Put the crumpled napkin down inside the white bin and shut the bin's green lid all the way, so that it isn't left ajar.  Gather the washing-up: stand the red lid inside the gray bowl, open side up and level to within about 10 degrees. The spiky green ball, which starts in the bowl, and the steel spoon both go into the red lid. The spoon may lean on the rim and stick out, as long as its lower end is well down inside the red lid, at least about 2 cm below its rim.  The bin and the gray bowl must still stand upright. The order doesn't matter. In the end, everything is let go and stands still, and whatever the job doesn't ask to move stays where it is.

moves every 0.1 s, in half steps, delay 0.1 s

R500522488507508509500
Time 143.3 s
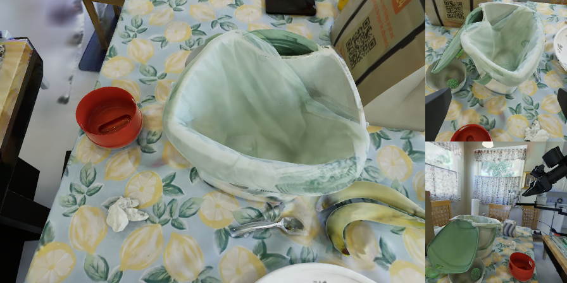C563 R458534309578563503505498400087

R502546478510516518500
R501582463519526530500
R500604453526534539500
R502616445530542543500
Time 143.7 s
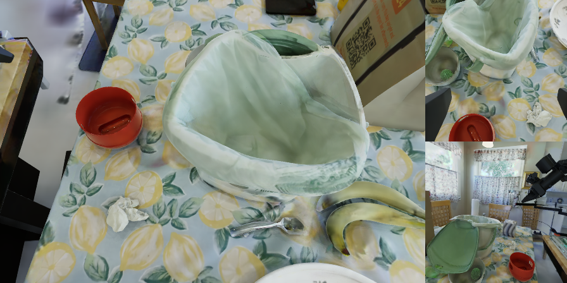C563 R458548301565576498487509401087

R502618445528544542500
R502620445527546541500
R502620445526548543500
R504618446524550542500
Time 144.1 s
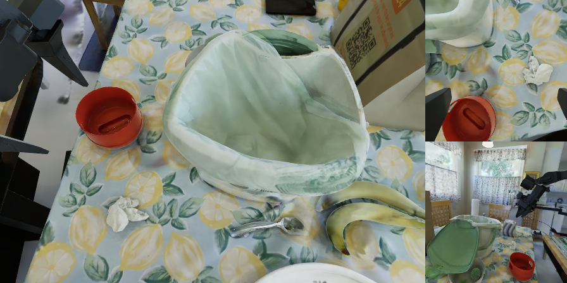C563 R458570292542591497457517411087

R506618447520550540500
R506608455515546537500
R508596458513542533500
R509580468509536528500
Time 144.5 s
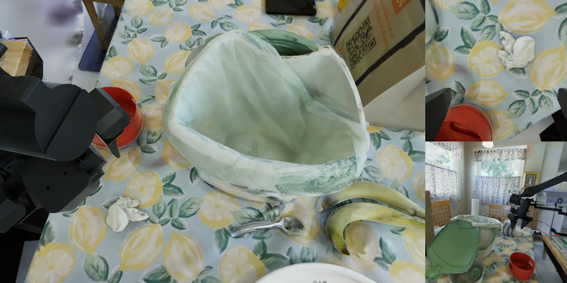C563 R459593282514599500426511433087

R509566473505530524500
R507544484501520517500
R505532487502514513500
R504514493501506505500
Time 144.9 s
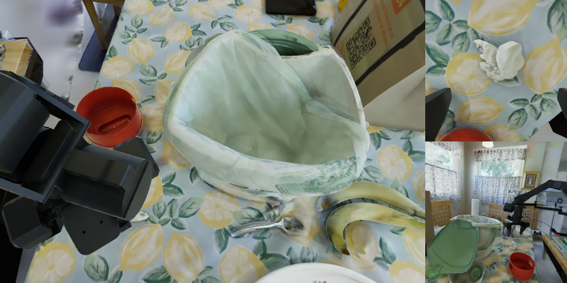C563 R460605277499600502414500448087

R503504499
hold
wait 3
R503520499503502499500
R503542499508502502500
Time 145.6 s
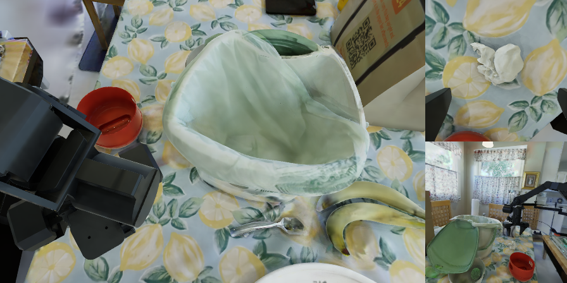C563 R460607277497600503414499450087

R504568505510502506500
R506580506510502506500
R504574505505502503500
R500562504
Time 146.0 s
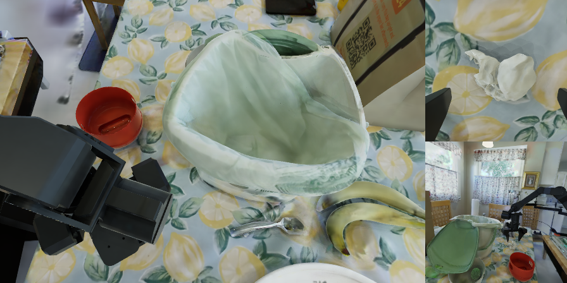C563 R461620277494599509413499451087

R497544505
R498532503
R499516502500500500495
R497508501500500500495
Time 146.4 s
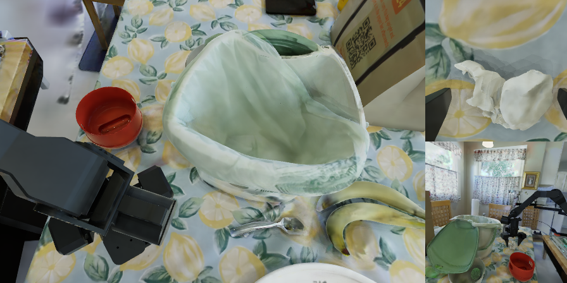C563 R461628278494599509413499451083

R499502502500502500495
R500500500500500500495
R500500500500500500495
R501498498500500500495
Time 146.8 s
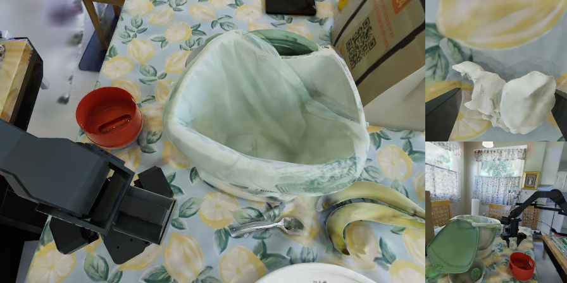C563 R461628278494599509413499452073

R500498500500500500495
R500500500500500500495
R498500499500500500495
R502500501500500500495
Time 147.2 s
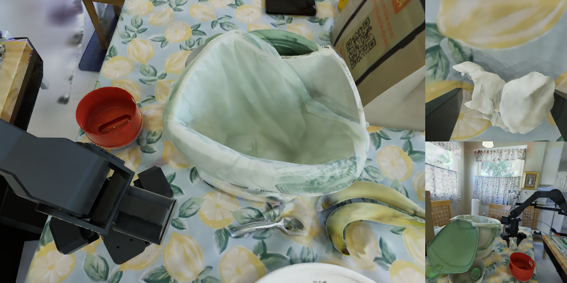C563 R461628278494599509413499452060

R500500500500500500495
R500500500500500500495
R500500500500500500495
R500500500500500500495
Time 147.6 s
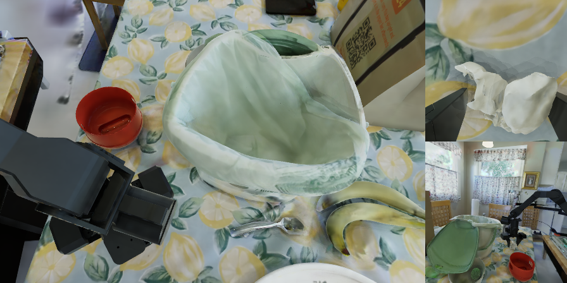C563 R461628278494599509413499452059

R500500500500500500495
R500500500500500500507
hold
hold
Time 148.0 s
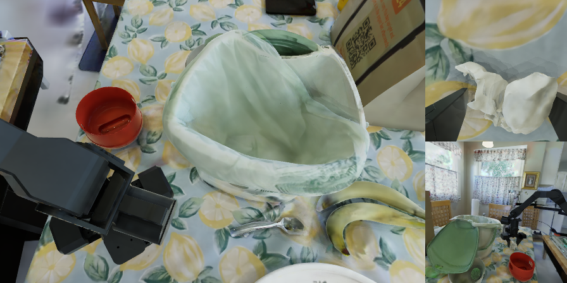C563 R461628278494599509413499452059

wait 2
R498476499
R498450499501498498500
R499414497503488488500
R502390497503478479500
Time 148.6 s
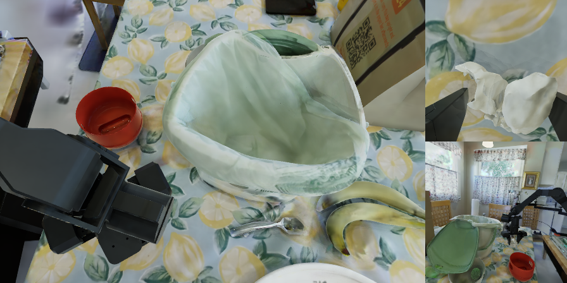C563 R460619278497600509414502449059

R514378497497462466500
R522378499493448461500
R535384507483436458500
R548386512477430456500
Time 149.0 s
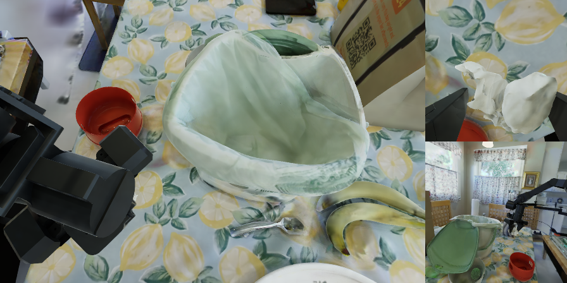C563 R465595277519598508438519424059

R559392521470426457500
R563396523464424458500
R572408531459422459500
R580414534455422459500
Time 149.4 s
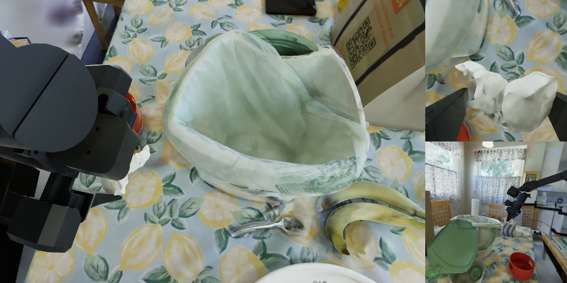C563 R476577281541591504484511402059

R589438541451424461500
R599454545447426464500
R606474549445428472500
R609488548444430476500
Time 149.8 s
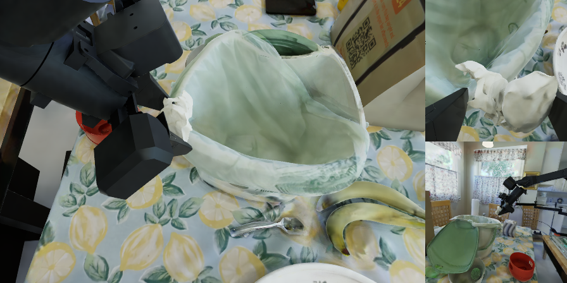C563 R498565291564577503540470413059

R600498543447440483500
R591504538453448489500
R575502531463460492500
R563502528467466492500
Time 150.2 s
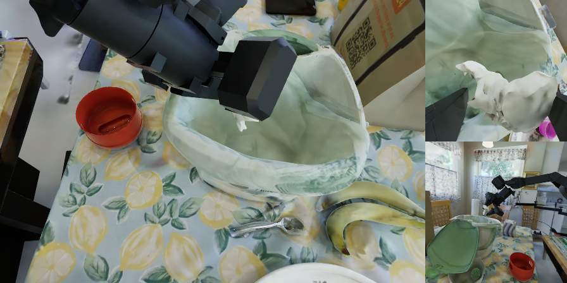C563 R515565298569573504562445444059

R543506518477478496500
R531504511483484497500
R513504505493492500500
R504502500
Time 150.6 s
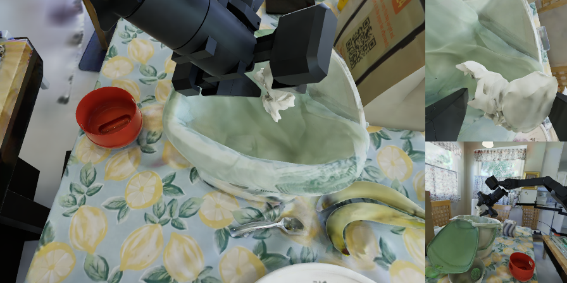C563 R523566302570571504568436464059

hold
hold
hold
hold
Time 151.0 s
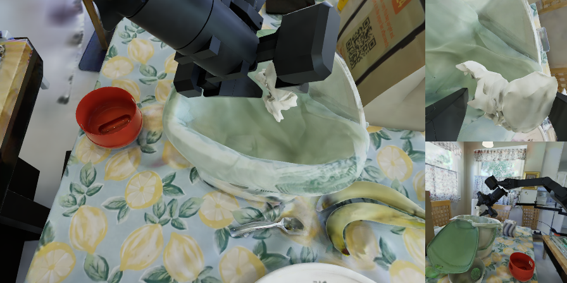C563 R523566301570571505568436464059

R513520498500502500500
R525536496499504497500
R534556494
R535562493498504499500
R531564495498504499500
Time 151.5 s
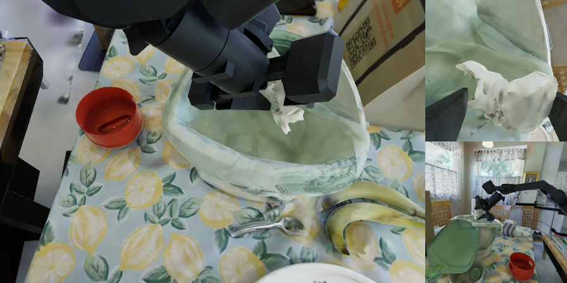C563 R528574301570571503567435463059

R526562495497502498500
R524570495495500501500
R519574495493500503500
R514572492493500503500
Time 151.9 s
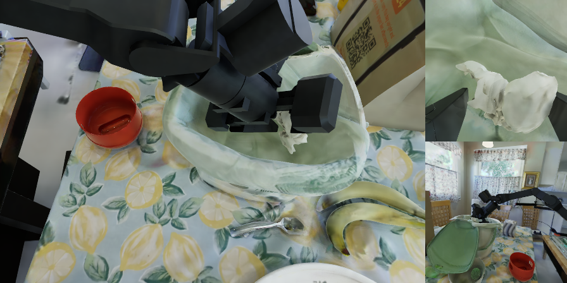C563 R533590299570572500567435464059

R511566493493498503500
R509560496493498503500
R507558497493498503500
R508552495495498501500
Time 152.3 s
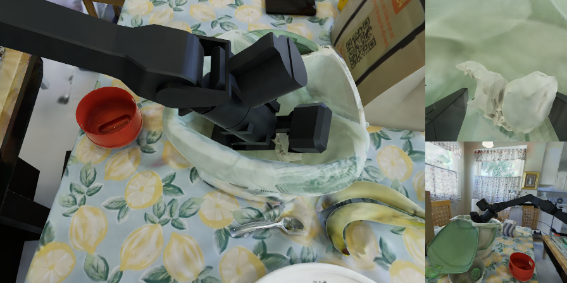C563 R535601298568573498568435467059

R507548497495496501500
R507540497
R504538498496498502500
R502530497
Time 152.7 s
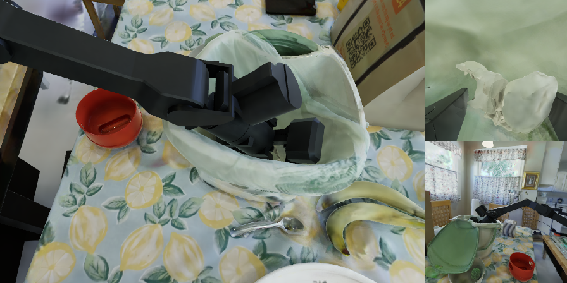C563 R536611298568573497570435470059

R503526499496498502500
R501514498497500501518
R501504498497500501518
R500500500500500500512
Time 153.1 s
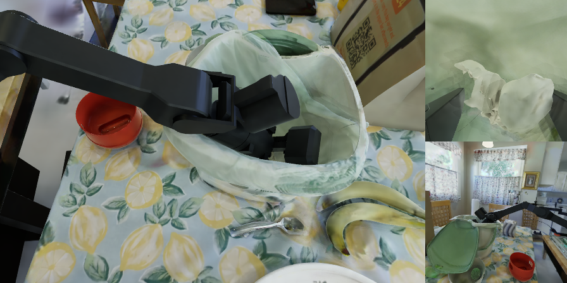C563 R536615297567574496570435472080

hold
hold
hold
hold
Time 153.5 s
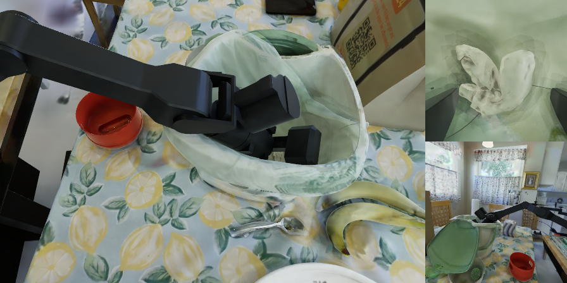C563 R536615297567574496570435472075

hold
hold
hold
hold
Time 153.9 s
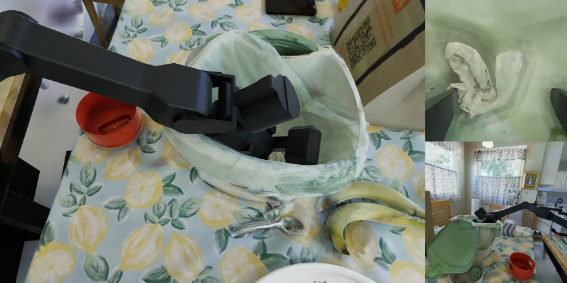C563 R536615297567574496570435472075

hold
hold
hold
hold
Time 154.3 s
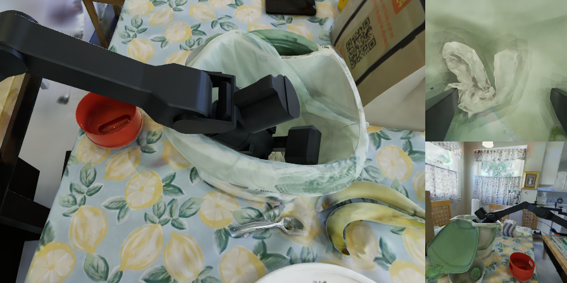C563 R536615297567574496570435472075

R499488502
R498474503
R497464505503498499500
R497462505
R497458505
